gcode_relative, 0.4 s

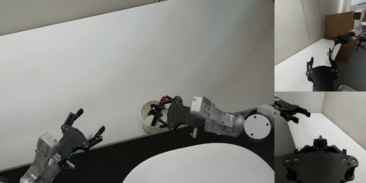R 393 -31 259, 43 87 -23, 90 -40 19, 11. L 395 145 241, 66 -74 -13, -75 -66 1, 70. Camera 106 70 1125, 37 -7 -93, -18 -98 0

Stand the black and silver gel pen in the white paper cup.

T1 G91 G1 X3.7 Y0.4 Z-29.1 A-0.9 B0.6 C1.9 S0.0
T2 G91 G1 X0.0 Y0.0 Z0.0 A0.0 B0.0 C0.0 S70.1
